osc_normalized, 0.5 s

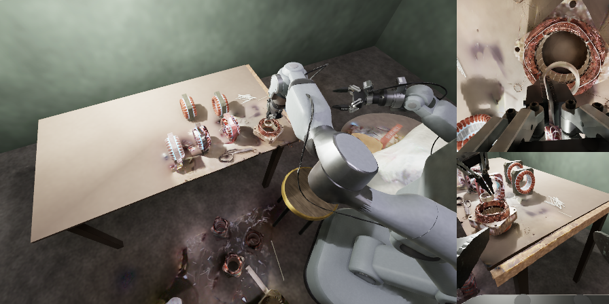R 418 -324 171, 92 27 -28, 28 -96 0, 100. L 622 -129 106, 25 -21 -95, -71 63 -32, 3. Camera 431 508 825, 29 -46 -84, -85 -53 0

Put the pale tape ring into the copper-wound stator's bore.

[0.000, 0.000, 0.000, 0.000, 0.000, 0.000, -1.00, -0.016, -0.071, -0.286, 0.007, -0.008, -0.002, 1.00]
